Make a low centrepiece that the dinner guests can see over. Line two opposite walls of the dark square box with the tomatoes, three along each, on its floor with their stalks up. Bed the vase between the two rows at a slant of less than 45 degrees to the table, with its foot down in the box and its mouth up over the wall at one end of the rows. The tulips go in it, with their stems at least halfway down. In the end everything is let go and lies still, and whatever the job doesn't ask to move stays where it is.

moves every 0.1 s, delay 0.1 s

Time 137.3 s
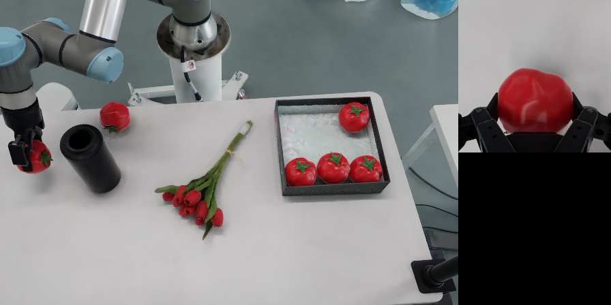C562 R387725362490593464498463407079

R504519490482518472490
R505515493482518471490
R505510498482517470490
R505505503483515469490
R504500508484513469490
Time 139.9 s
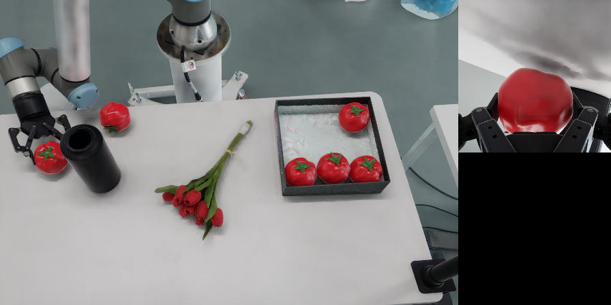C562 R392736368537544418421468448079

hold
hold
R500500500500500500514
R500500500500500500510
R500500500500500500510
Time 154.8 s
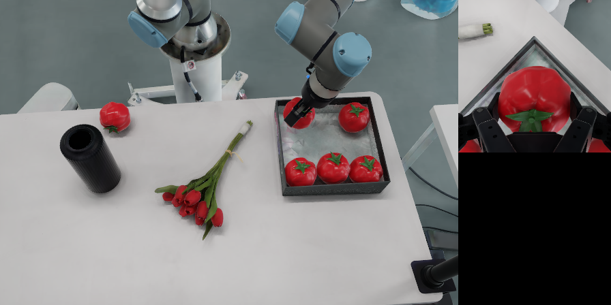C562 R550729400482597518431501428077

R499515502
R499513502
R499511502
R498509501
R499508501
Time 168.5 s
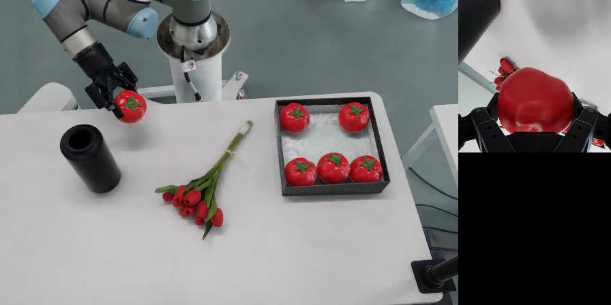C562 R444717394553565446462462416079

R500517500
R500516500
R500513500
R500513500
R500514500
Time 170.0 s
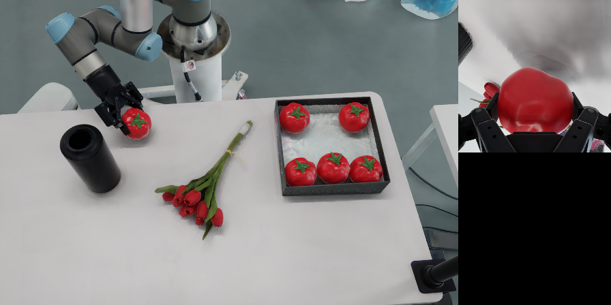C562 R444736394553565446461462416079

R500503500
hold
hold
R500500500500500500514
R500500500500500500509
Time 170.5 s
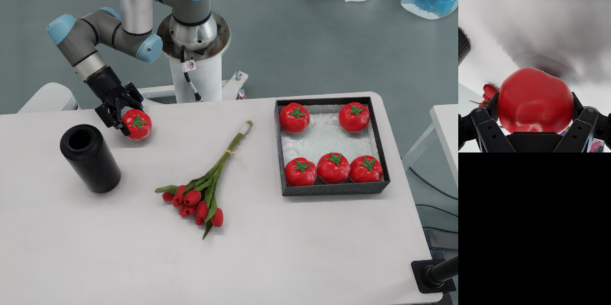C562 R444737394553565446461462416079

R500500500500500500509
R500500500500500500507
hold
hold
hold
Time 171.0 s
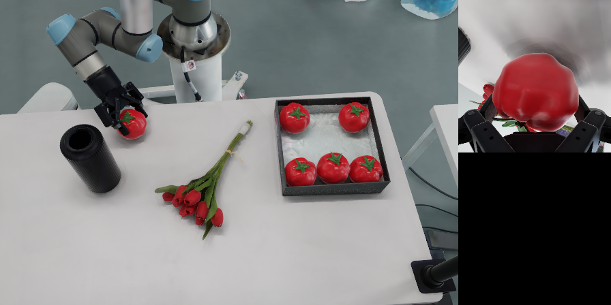C562 R444737394553565446461462416088

hold
hold
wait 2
R498495502
R497490504
R495485505
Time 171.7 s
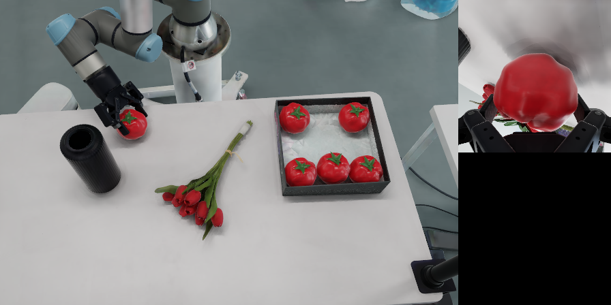C562 R444736395553565446461462416088

R495484504
R495484504
R495484504
R495484504
R494484504
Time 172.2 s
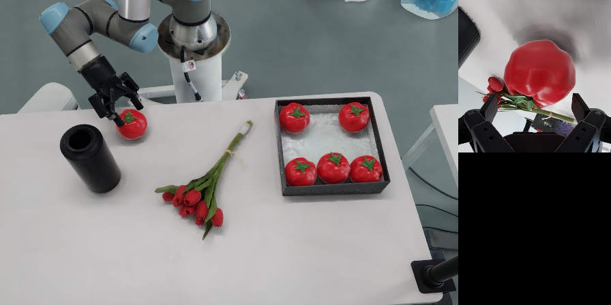C562 R442730397553565446461462416088

R495484504
R495484504
R495484504
R495484504
R496489503
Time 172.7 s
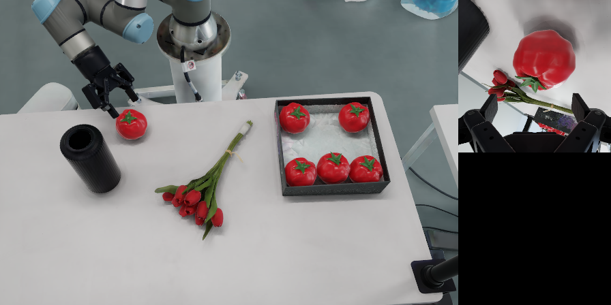C562 R440723399553565446461462416088

R498495501
hold
hold
hold
R501501498502500501500
R502506497508501501500
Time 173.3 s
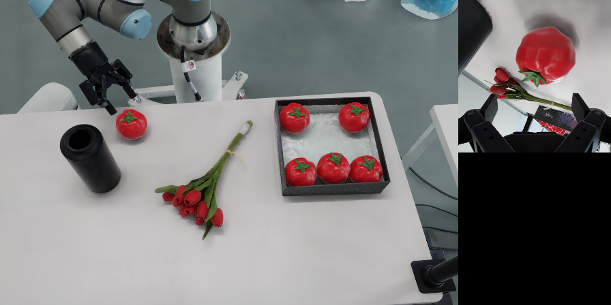C562 R439721400553565446461462416088

R504513495516503503500
R505518495523506505500
R506519495528508508500
R504516497530510511500
R502511498529511515500
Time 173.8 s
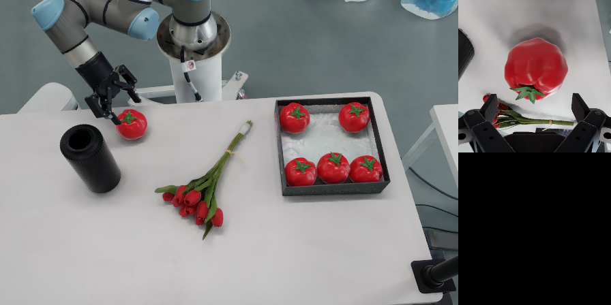C562 R441728398544583465456486411088

R500505500527512519500
R498498501523512521500
R496492501518511522500
R494488500513509520500
R495488498509506516500
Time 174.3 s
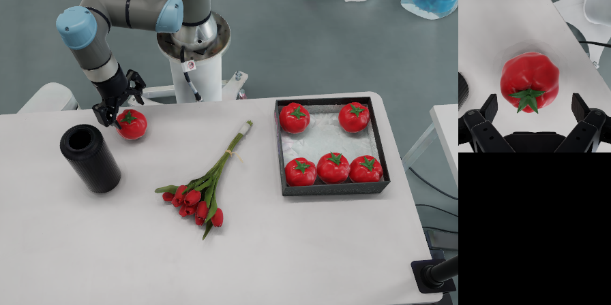C562 R440729398512599495441503419088

R496491498505504510500
R499496499501501505500
hold
hold
hold
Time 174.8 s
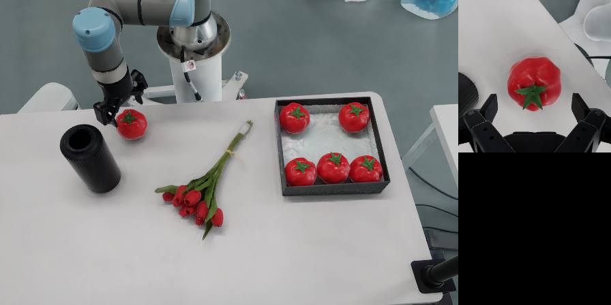C562 R439726397500600500438500422088

hold
R500506500
R500512501
R500516500
R500517500
R500517500
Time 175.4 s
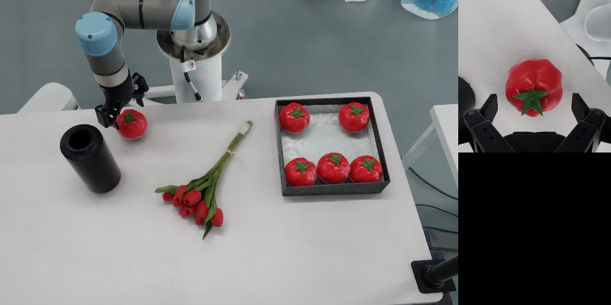C562 R439730397500600500438500422088

R500517501
R500514500
R500512500
R500511500
R500507501
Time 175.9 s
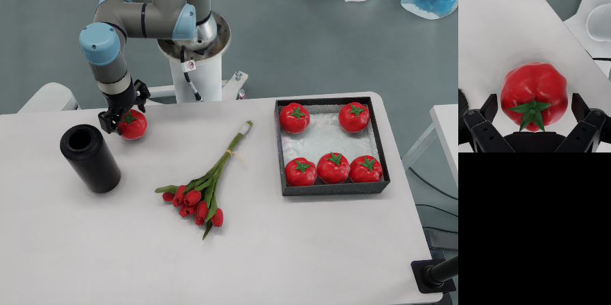C562 R439736397500600500438500422088

R500506500
R500505500
R500505500
R500504500
hold
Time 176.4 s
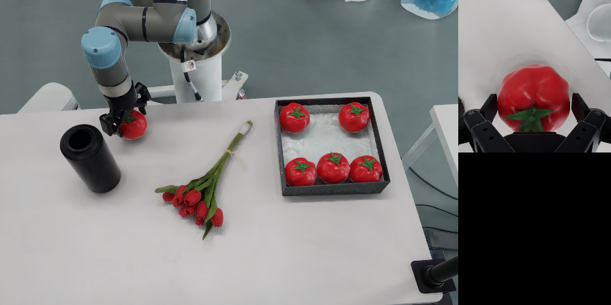C562 R439739397500600500438500422088

hold
R500500501501500500460
R500500501501500500460
R500500500500500500460
R500499500500500500460
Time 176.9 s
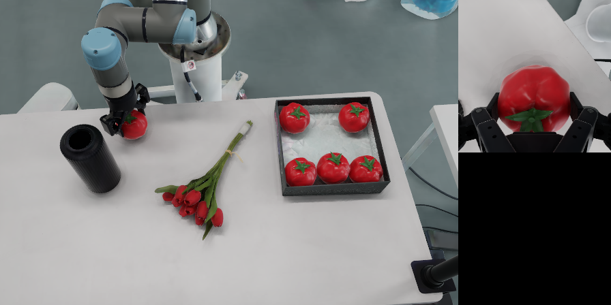C562 R439739397500600501438501422078

R500500500500500500460
R500500501500500500460
hold
hold
hold
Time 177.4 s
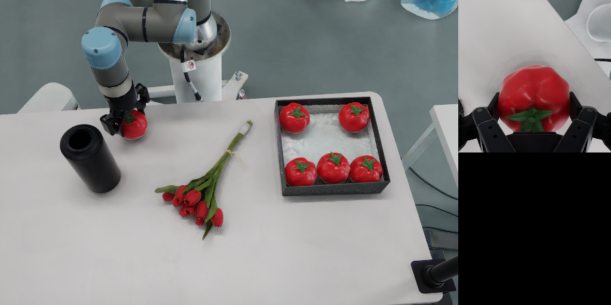C562 R439739397500600500438500422078

hold
R500494500
R500488500
R500483499
R500482499
R500482499
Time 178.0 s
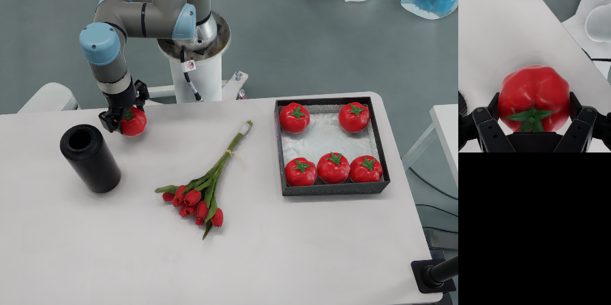C562 R439735398500600501438500422078

R500488499
R500495499
hold
hold
R505499495500498500490
R518496486501493499490
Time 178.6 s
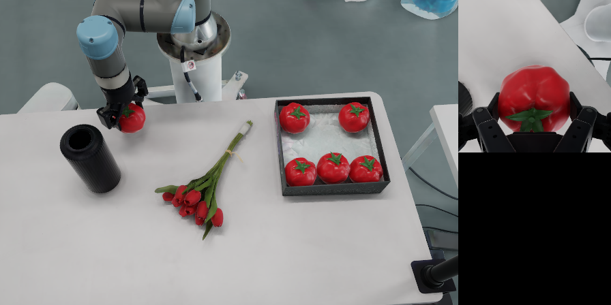C562 R439731397500600500438500422078

R539491474501485499490
R562487464502477498490
R584483459502469497490
R602480460503464496490
R619477467503460496490
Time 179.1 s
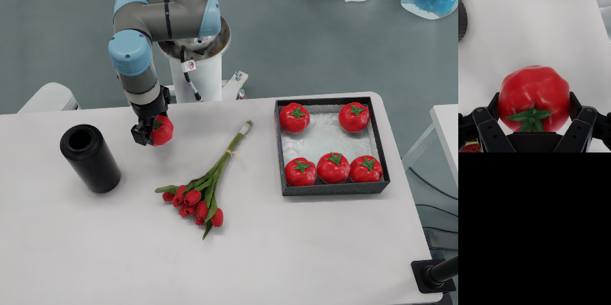C562 R464726384502600503466504406078

R632476478504458497490
R640476493504457497490
R641476509504457497490
R637477524504459496490
R626478536504461497490
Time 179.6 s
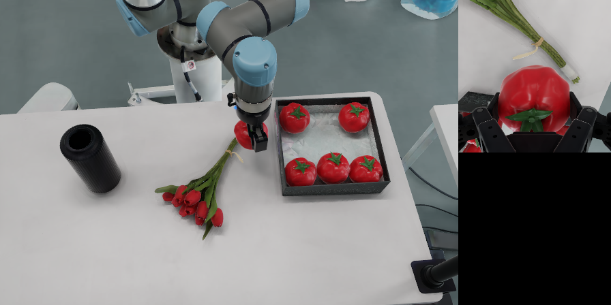C562 R525715379503599511532509406078

R610481543504466498490
R589484544504471499490
R566488538503479499490
R540493525502487499490
R517497512501494500490
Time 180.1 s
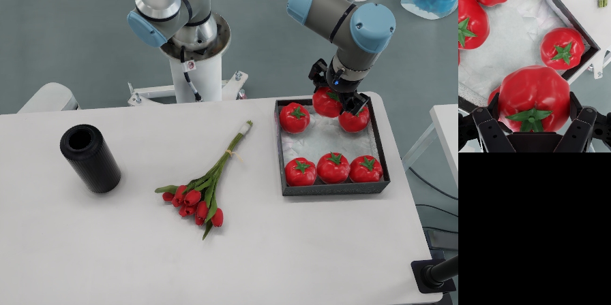C562 R567707397499599517571512431078

R504499503
hold
hold
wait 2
R500507500
R500513500
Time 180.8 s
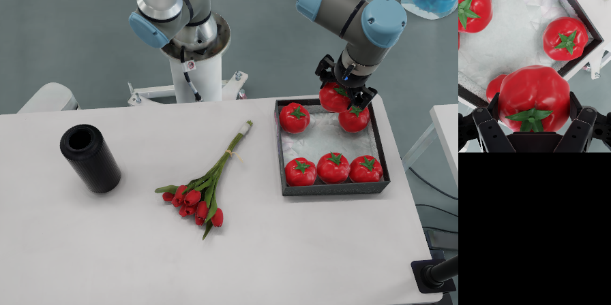C562 R570706398499598517574513433078

R500517500
R500517500
R500517500
R499517500
R499516500
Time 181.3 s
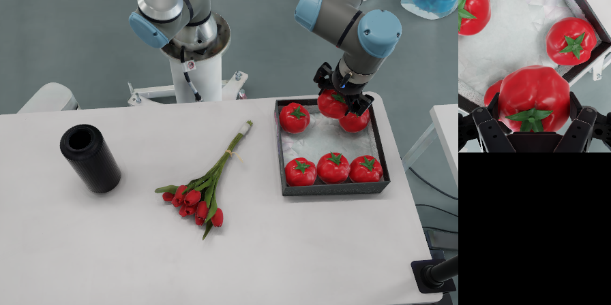C562 R570713398499598517574513433078

R499517500
R499517499
R499517499
R499517499
R499516500
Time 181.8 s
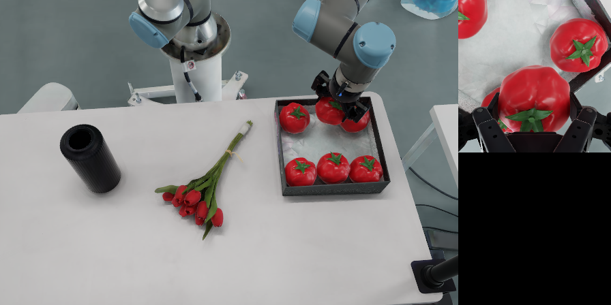C562 R570721398499598517574513434078

R499516500
R499516500
R499518499
R499518499
R499517499
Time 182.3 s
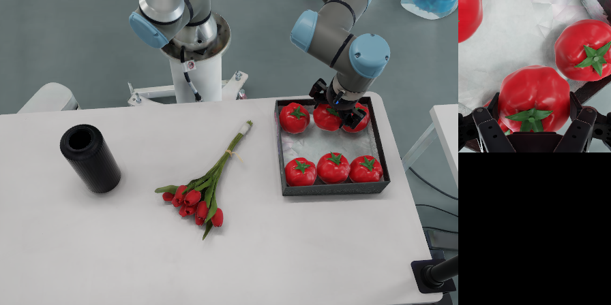C562 R570728398499598517574513434078

R499516500
R499514500
R499514500
R499510500
R499508500
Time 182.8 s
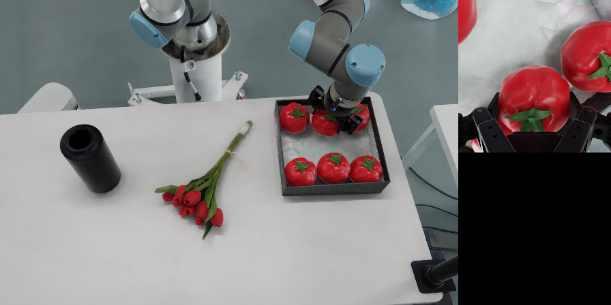C562 R570734398499598517574513434078

R499505500
R499505501
R499503503
R499502505
R499501507
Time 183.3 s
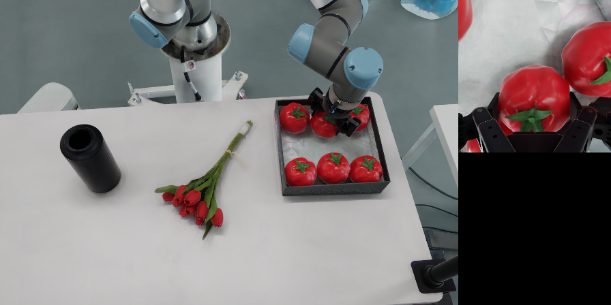C562 R570737398499598518574513434078

R499500507
R500500508
R500499507
R500499505
R500499502
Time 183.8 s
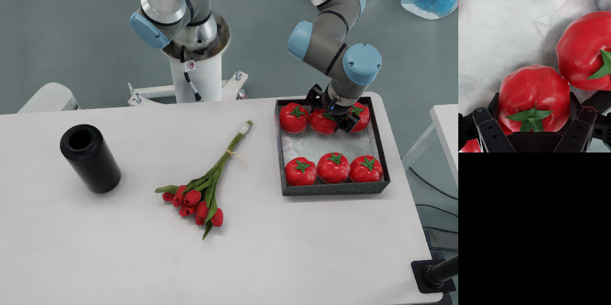C562 R570737401498598518574513434078

R500500501500500499514
R500500501500500499511
R500499500500500500511
R499499499500500500509
R500499499
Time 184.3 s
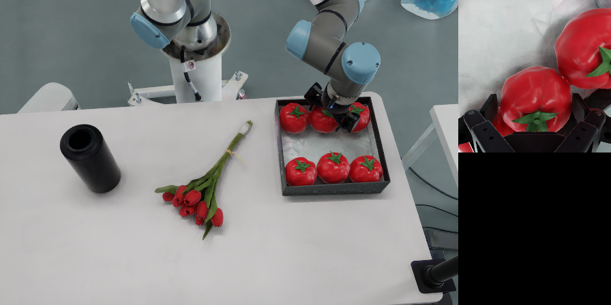C562 R570737402499598518574513434088

hold
hold
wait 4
R500494500
R500488499
R500484498
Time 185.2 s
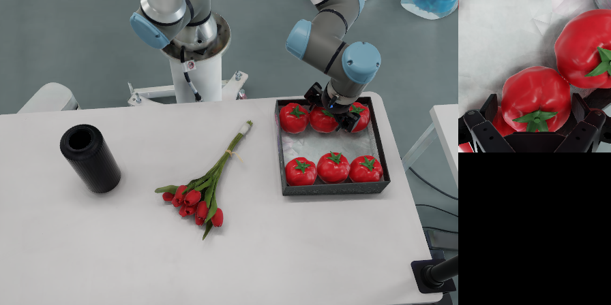C562 R570736402499598518574513434088

R500484498
R500483498
R500489499
R500489499
R500488499
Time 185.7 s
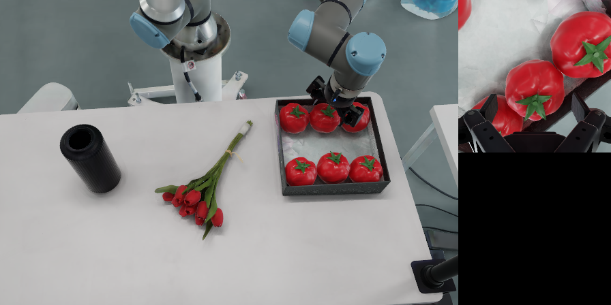C562 R570729401499598518574513434088

R500483498
R500483498
R500484498
R500490499
R500496499
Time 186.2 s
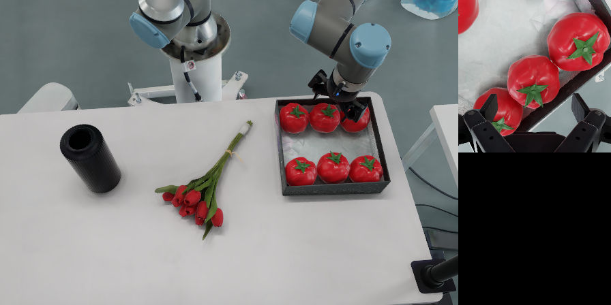C562 R570722401499598518574513434088

hold
hold
R496499494
R484495480499501499500
R465490459498503499500
R443484440497504498500
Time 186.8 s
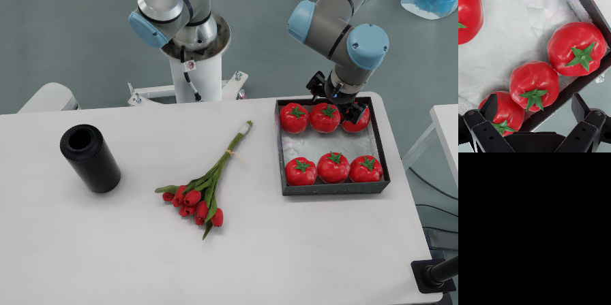C562 R567721396500599517573512433088

R421478427496504498500
R400474422495504498500
R380471423494505499500
R363469431494506499500
R408479460496504500500
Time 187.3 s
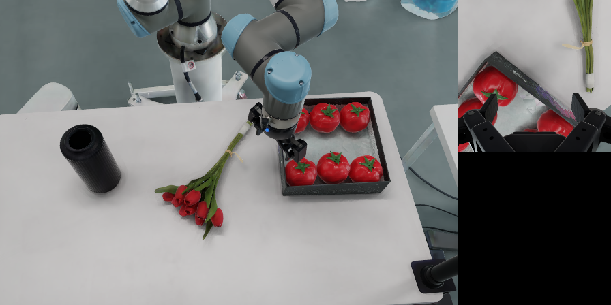C562 R525710363503599510569505427088

R402479470497503500500
R387476477497504501500
R399479480497504501500
R404480492497504502500
R397479501497503502500
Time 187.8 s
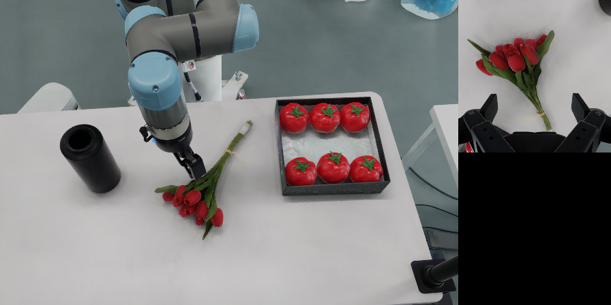C562 R478700350503600504564501423088

R367473507497504503500
R391477515498503502500
R418483516498503502500
R450489513
R478495506
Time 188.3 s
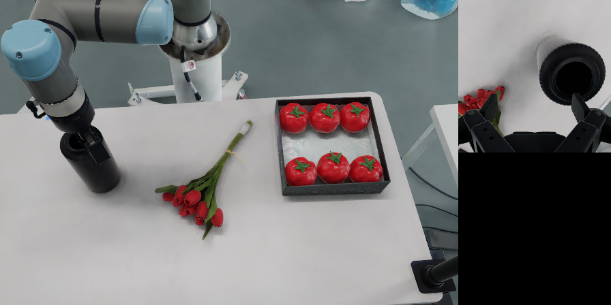C562 R431691355500600500560500420088

R495498501
hold
hold
hold
R500506500500500500466
R500512500500500500466
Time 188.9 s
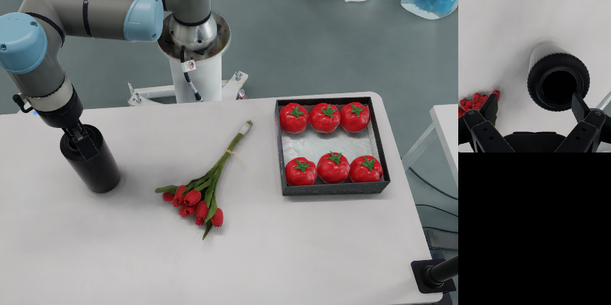C562 R428690356500600500559500420088

R500518500501500500467
R500512500501500500481
R500506500500500500495
hold
R501507500
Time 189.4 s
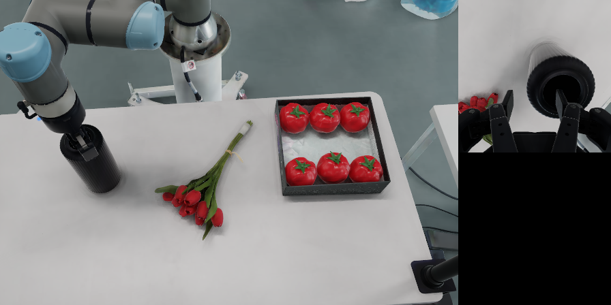C562 R428694355500600500559500420054

R501512500
R500516500
R500515500
R501514500
R501512500
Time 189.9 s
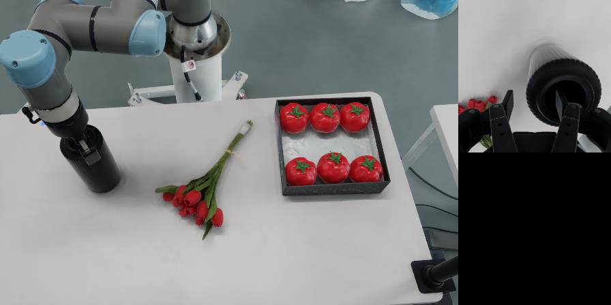C562 R428699355500600499559500420054

R500511500
R500510500
R501507501
R501505501
R500503500
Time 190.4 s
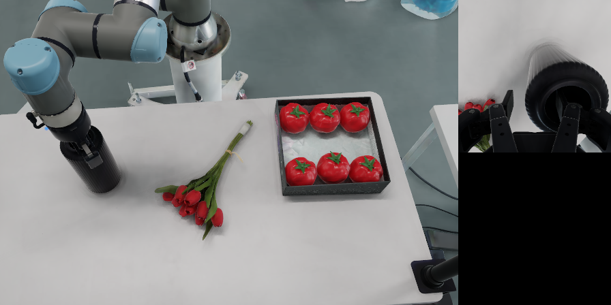C562 R428703355500600500559500420054

R500502500501500500460
R500502500501500500460
R501501500500500500460
R501501500500500500461
R501501500500500500475
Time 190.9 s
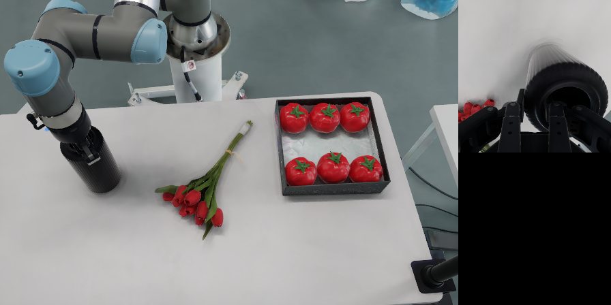C562 R428703355500600500559500420026

R500501500501500500475
R500501500500500500475
hold
hold
hold
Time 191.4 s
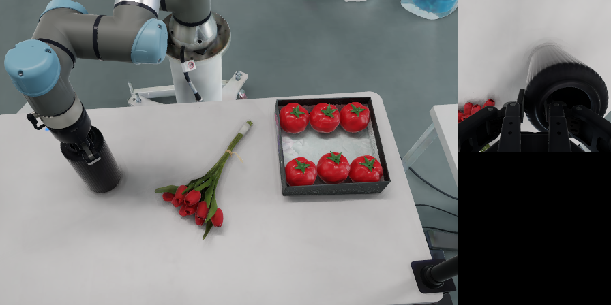C562 R428703355500600500559500420026

hold
R500495500
R500489500
R500484500
R500481500
R500486500
R500492499
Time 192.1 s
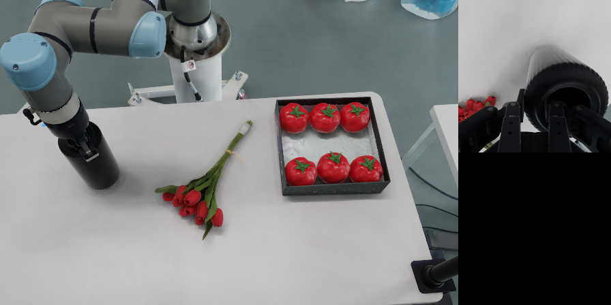C562 R428698356500600501559501420026

R500497499
R500498499
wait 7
R512491494498499497490
R542468480493496491490
R579437468487491482490
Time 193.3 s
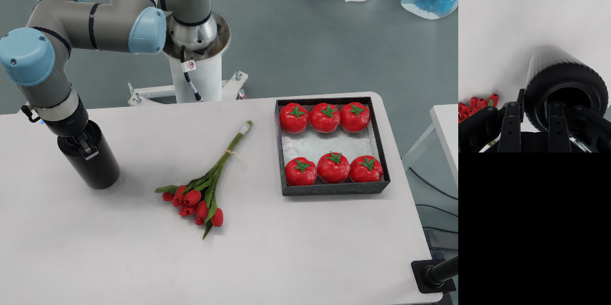C562 R431695354502600498560498420026

R602415466483487477490
R600413476484486477490
R572436488489490484490
R534468497495495492490
R508493500
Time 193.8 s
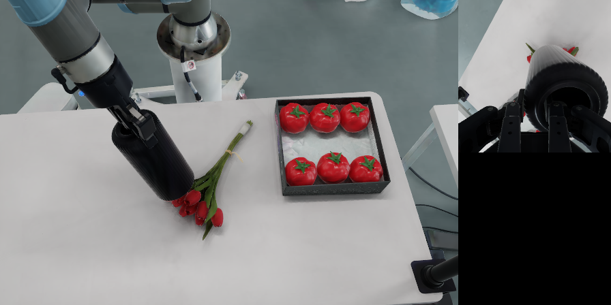C562 R468663343533593481566463435026

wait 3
R502502499
R509505497499499498490
R521510494497497495490
R533515492496495492490
R543519491494493490490
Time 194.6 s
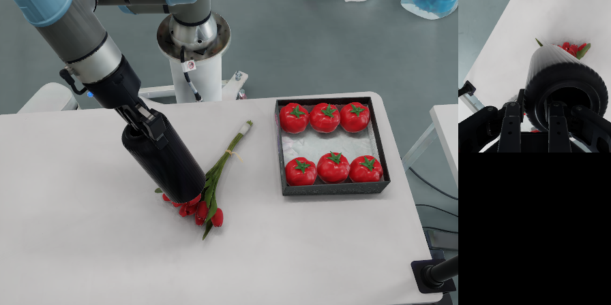C562 R474664342537590479566458438026

R551521492493491488490
R558523496492489486490
R563522502492488485490
R565521509492487484490
R566520517491486484490
